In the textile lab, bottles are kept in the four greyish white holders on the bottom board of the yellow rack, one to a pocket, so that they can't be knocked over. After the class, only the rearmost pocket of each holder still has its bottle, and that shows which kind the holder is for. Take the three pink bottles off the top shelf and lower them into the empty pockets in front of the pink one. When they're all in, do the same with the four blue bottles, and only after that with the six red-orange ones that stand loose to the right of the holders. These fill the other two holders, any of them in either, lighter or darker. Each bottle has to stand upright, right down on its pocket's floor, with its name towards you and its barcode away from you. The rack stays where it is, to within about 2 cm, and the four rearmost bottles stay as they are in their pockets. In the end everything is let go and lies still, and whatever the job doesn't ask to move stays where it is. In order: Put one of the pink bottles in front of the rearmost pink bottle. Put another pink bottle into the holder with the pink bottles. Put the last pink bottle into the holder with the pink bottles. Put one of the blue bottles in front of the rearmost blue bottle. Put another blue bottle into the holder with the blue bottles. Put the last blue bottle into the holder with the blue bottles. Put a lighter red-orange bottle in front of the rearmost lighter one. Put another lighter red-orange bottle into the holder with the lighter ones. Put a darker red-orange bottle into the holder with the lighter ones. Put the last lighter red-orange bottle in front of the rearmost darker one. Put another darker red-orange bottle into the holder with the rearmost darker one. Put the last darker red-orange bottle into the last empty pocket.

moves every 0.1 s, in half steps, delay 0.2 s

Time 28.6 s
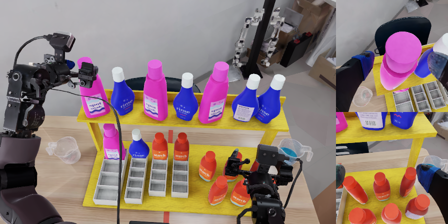C549 R561657347515530594599501484090e568655248 L442614391526551582595501469068e418624310

hold
hold
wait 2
L500500500500500500460
L500500500500500500460
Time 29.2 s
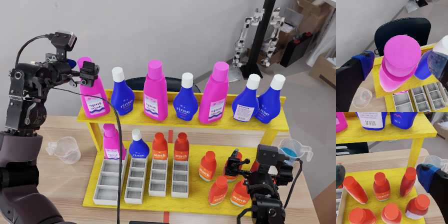C549 R561657347515530594599501484090e568655248 L442614392527551582595501469068e419624310

L500500500500500500460
L500500500500500500460
L500500500500500500460
L500500500500500500460
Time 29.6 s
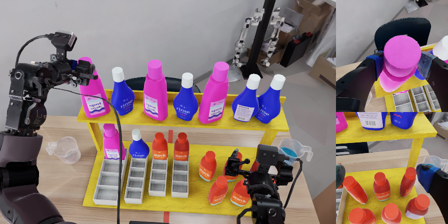C549 R561657347515530594599501484090e568655248 L443614392527550582595501469040e419624310

L500488500
L500476500
L499468482500504500490
L497462465504506499490
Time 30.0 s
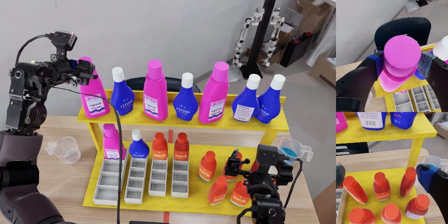C549 R561657347515530594599501484090e568655248 L442614392526552581595501469040e419624310

L495456445509510498490
L490454436509510498490
L487472433506510497490
L488486437509510498490
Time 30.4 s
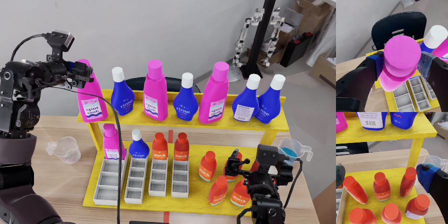C549 R561657347515530594599501484090e568655248 L443611385531554578593501463040e416623308

L492510447507512499490
L493530457504512499490
L497548470504510499490
L499558479504508499490
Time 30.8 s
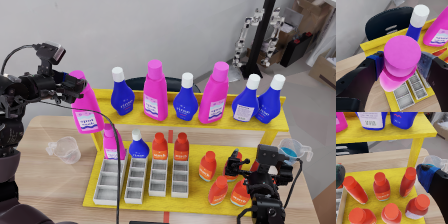C549 R561657347515530594599501484090e568655248 L442611374537553576590501456040e411625301

L501564486503508497490
L502566490501508499490
L503564494503508497490e500532473
L506564497503508497490e504540480
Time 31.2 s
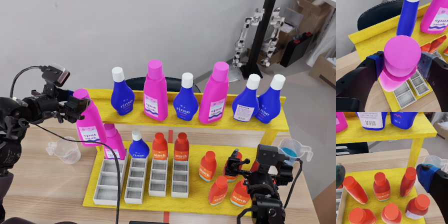C549 R561657347515530594599501484090e568655248 L443625369544553573586501448040e406629290

L511566500502506496490
L517570498500510494490
L515560502504508496490
L513558505503506494490
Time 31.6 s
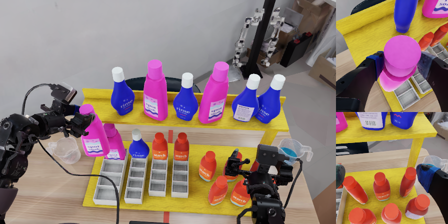C549 R561657347515530594599501484090e568655248 L444640369547554570583502444040e406634285

L514560506502508496490e516538499
L515558508503508494490e518540502
L512526508505504493490
L514516509506504492490
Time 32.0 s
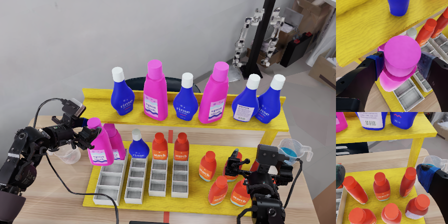C549 R561657347515530594599501484090e568655248 L445655369550555567579502439040e408639284

L511518512507504493490
L511524512506502495490
L510510507503502494490
L510500510505504493490
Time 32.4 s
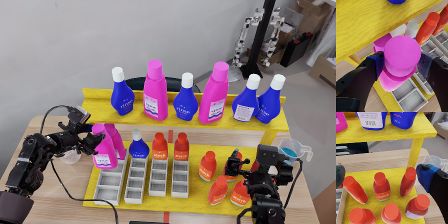C549 R561657347515530594599501484090e568655248 L446663370552555566578501437040e410644284

L508496512507504493490
L507496513509502495490e498494504
L508492512507500493490e496490504
L504490510506500495490
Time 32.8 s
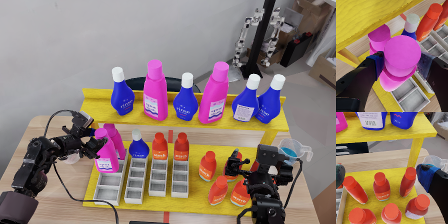C549 R561657347515530594599501484090e568655248 L447669370554555564576500435040e411645285

L499486514509500495490
L502486514509500495490
L505488512507500493490
L508482509507502493490
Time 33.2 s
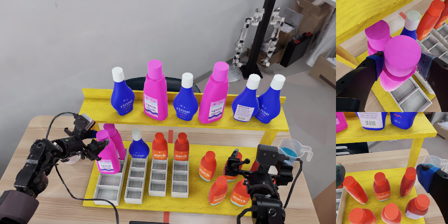C549 R561657347515530594599501484090e568655248 L447671371554555563576500435040e411645285

L507480507506500495490e496492504
L507480507506500495490e494490503
L505480506506502495490
L503480506507500496490
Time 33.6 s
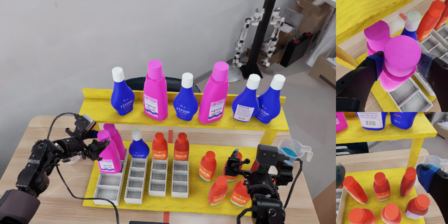C549 R561657347515530594599501484090e568655248 L448672371555554563575500434040e412645286

L503480506507500496490
L503480506504500496490
L500486506
L498490504
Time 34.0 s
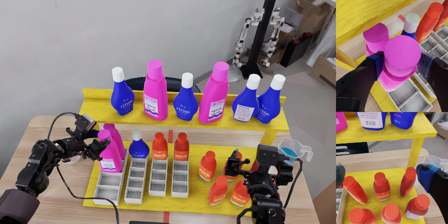C549 R561657347515530594599501484090e568655248 L449672372556553564575500434040e411645286

L499496501
hold
hold
hold
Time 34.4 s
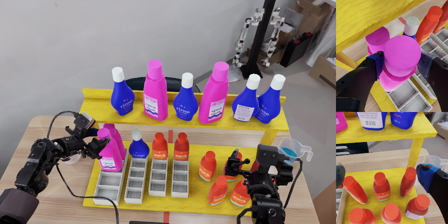C549 R561657347515530594599501484090e568655248 L448670372556552564575500434040e411644286

hold
L499504501
L499508501503498500490
L499522501
L501534499
L503536497
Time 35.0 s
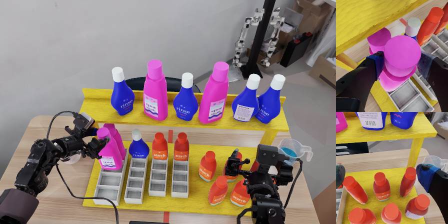C549 R561657347515530594599501484090e568655248 L448670372556551565575501434040e411644286

L504532496e500496503
L503528497e497494503
L499526499
L494516503
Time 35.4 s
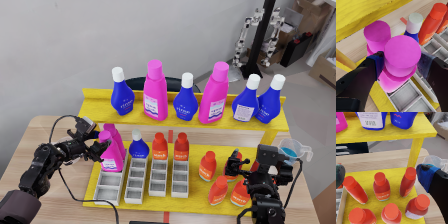C549 R561657347515530594599501484090e568655248 L449676372556550566575501434040e412645286

L499518501
L500522500
L501518499
L501512499e496492504
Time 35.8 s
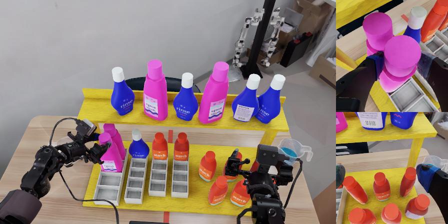C549 R561657347515530594599501484090e568655248 L448678373556550566576501435040e412645286

L501508499e496490504
hold
hold
hold
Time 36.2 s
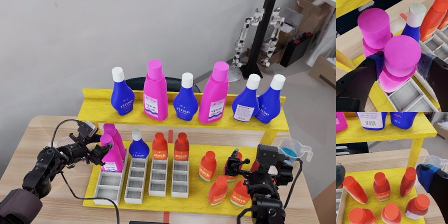C549 R561657347515530594599501484090e568655248 L449680373556551565576501434040e412645287

hold
L499502499500500500528
L499502499500500500528
L500504497499500501524
L499520490494502505506
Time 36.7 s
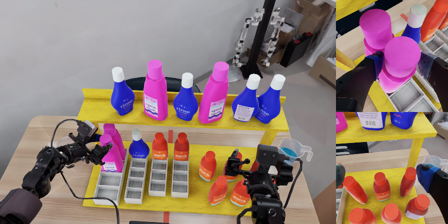C549 R561657347515530594599501484090e568655248 L448678373557549567576501435052e412645287

L499516493494500503500
L499512496
L502508496
L503482492
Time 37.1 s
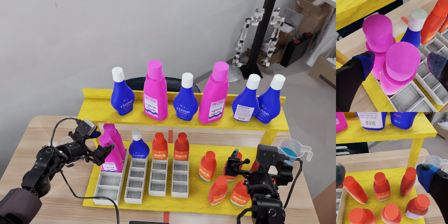C549 R561657347515530594599501484090e568655248 L448678373556549567576501435067e411644287

L503460486
L512428483
L516412485503500500500
L530398491
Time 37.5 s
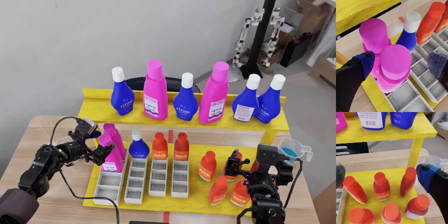C549 R561657347515530594599501484090e568655248 L450674371556550566576500435067e410642286

L537392499
L548386508506504500500
L552384512506506500500
L559382516506506497500
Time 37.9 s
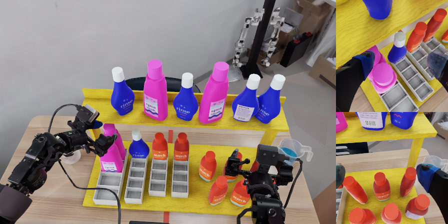C549 R561657347515530594599501484090e568655248 L455657369556552565576500435067e408637287

L564380517506508497500
L569382518506510497500
L569382521506508497500
L568386524506508497500e563472586
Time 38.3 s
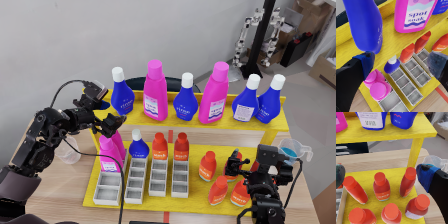C549 R561657347515530594599501484090e568655248 L463640372556552564575500434067e411636296

L570388523506510497500e568460582
L566402521504508496500
L556414516504508499500
L535450508
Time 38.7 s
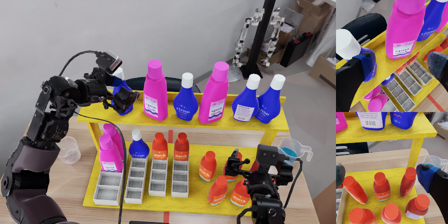C549 R561657347515530594599501484090e568655248 L476618377560551562572500430067e422630312

L515474502
L504494499
hold
hold
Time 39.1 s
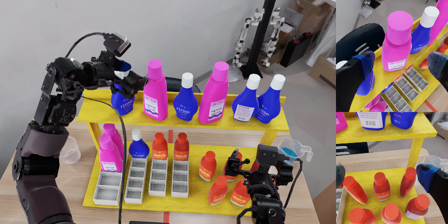C549 R561657347515530594599501484090e568655248 L481610378561550561570501429067e428624317

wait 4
L518508516
L530514529
L534512528
L529506522
L525504521
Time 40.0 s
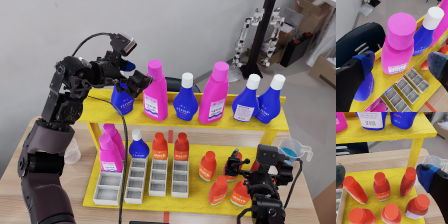C549 R561657347515530594599501484090e568655248 L484612382561551561570501429067e431624319

L522504518
L518502513
L515500511
L512500510
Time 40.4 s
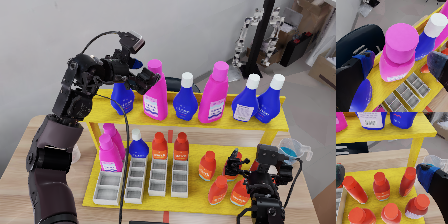C549 R561657347515530594599501484090e568655248 L489614386561551560570501429067e434624321

L512500510
L512502510
L511500509
L507498505
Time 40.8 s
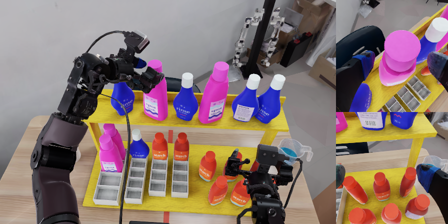C549 R561657347515530594599501484090e568655248 L491615388561551560570501429067e437623322

L503496503
L501496501
hold
hold
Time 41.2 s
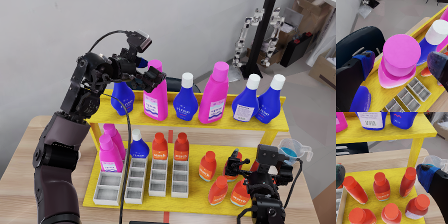C549 R561657347515530594599501484090e568655248 L492615388561551560570501428067e438623322

hold
L500498500501500499460
L500498500501500499460
L500500500500498500460
L500500500500500500460
L500500500500500500460
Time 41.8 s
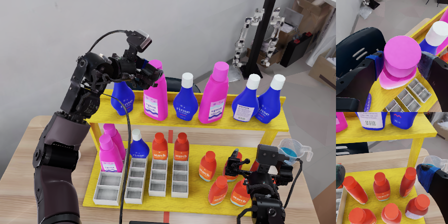C549 R561657347515530594599501484090e568655248 L492615389561550561570501429041e438623322

L500500500500500500460
L500488500
L500476500
L495470483
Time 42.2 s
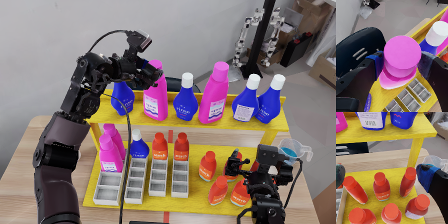C549 R561657347515530594599501484090e568655248 L492615389561551561570501429041e437623322

L490464466503498497490
L484460447504496496490
L477458442507494496490
L471468439507496496490
